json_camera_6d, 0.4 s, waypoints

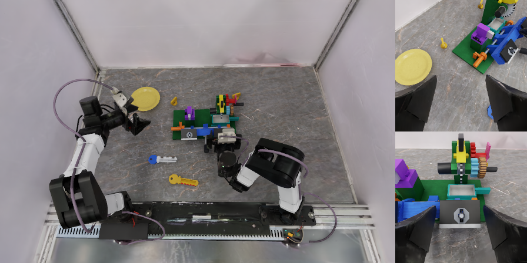R 99 3 981, -2 -87 49, 100 -3 -2, 81. L -218 -66 929, 74 -41 54, 64 66 -38, 81. Camera 962, -3 -48 -88
{"right": {"position": [0.099, 0.003, 0.981], "rotation": [-0.030, -0.485, -0.874, 0.999, -0.030, -0.017], "gripper": 0.081}, "left": {"position": [-0.218, -0.066, 0.929], "rotation": [0.203, -0.628, -0.752, 0.644, 0.664, -0.381], "gripper": 0.081}}

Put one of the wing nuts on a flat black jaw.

{"right": {"position": [0.100, 0.004, 0.980], "rotation": [-0.040, -0.490, -0.871, 0.999, -0.030, -0.029], "gripper": 0.081}, "left": {"position": [-0.219, -0.067, 0.929], "rotation": [0.198, -0.634, -0.747, 0.648, 0.657, -0.386], "gripper": 0.081}}
